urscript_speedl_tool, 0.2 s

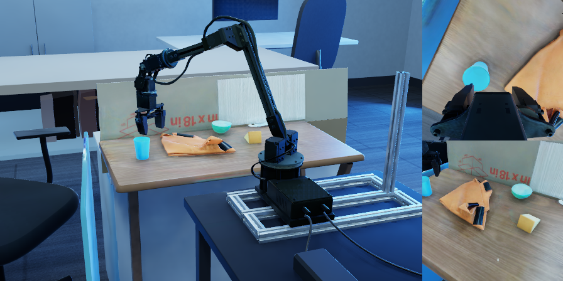R -156 376 1224, 0 100 1, 60 -1 80, 56. Camera 458, 0 32 95, 100 0 0

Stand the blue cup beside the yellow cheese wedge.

speedl(in_tool([0.019, -0.036, 0.000, 0.01, -0.03, -0.10]), a=5)
rq_move(1)
